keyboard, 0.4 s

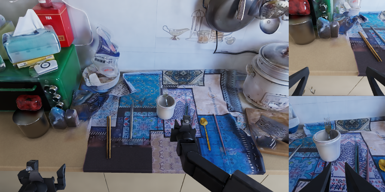R 157 772 604, -7 20 98, 100 7 6, 23. L -338 747 375, 2 35 93, 100 -2 -1, 99. Camera 872, 0 71 70, 100 -1 0

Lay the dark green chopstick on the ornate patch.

R> d16 f24 s26 k24 e5 l1 L> x1
